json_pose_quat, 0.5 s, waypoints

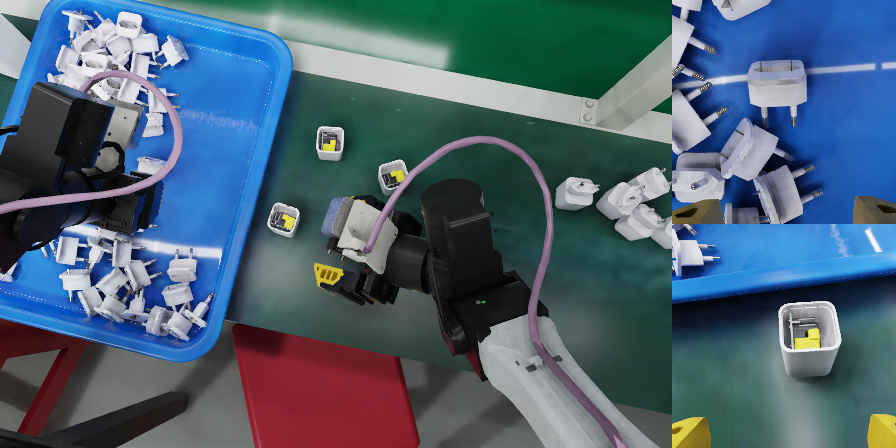R 336 5 71, 11 84 -54, 99 -15 -3, 59. L 347 256 89, 30 -1 -95, -4 -100 0, 48. Camera 232 -19 771, 18 4 -98, 20 -98 0
{"right": {"position": [0.336, 0.005, 0.071], "rotation": [0.323, -0.671, -0.564, -0.356], "gripper": 0.059}, "left": {"position": [0.347, 0.256, 0.089], "rotation": [0.002, 0.988, -0.020, 0.154], "gripper": 0.048}}

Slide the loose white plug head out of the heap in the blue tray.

{"right": {"position": [0.334, 0.014, 0.077], "rotation": [0.335, -0.652, -0.574, -0.364], "gripper": 0.058}, "left": {"position": [0.348, 0.256, 0.086], "rotation": [-0.001, 0.988, -0.015, 0.154]}}
